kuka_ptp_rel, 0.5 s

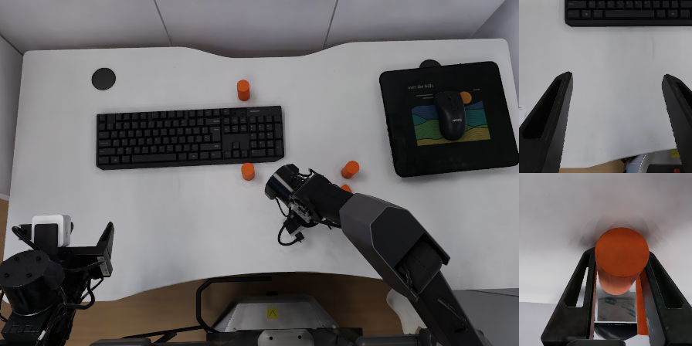R joints 44 142 -97 49 -35 -74, 336 -119 15, 26 -43 -87, 85 52 0, 28. L joints 0 60 -41 17 0 -1, 251 331 260, 73 1 -68, 1 -100 0, 59. Camera 196 53 945, 21 0 -98, -1 -100 0

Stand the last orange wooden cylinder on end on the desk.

R: PTP_REL {A1 -1.62, A2 -11.29, A3 5.70, A4 -2.39, A5 -0.31, A6 12.86}
R: GRIP(13.4)
L: GRIP(60.2)
